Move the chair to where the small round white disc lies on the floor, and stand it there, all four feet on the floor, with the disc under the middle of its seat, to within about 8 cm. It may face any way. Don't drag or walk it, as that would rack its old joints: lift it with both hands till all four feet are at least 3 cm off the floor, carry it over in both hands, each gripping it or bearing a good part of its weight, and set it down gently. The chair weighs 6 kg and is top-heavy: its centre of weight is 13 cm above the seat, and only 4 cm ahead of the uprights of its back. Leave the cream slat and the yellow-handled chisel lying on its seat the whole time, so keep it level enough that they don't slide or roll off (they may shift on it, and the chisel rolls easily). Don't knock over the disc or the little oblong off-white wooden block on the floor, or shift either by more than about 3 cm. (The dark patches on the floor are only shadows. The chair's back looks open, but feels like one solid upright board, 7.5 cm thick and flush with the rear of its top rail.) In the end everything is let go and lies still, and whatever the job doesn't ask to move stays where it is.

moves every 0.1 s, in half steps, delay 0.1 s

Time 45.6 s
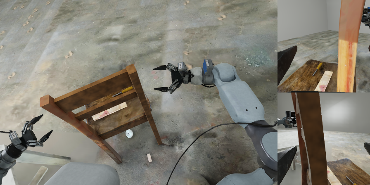C554 R477663382400492502503492600102e572666289 L362667345579489560561511421102e323678207

hold
hold
hold
hold
hold
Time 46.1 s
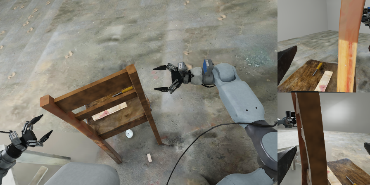C554 R478663382400492502503492600102e572666289 L362667345579489560561511421102e323678207

done
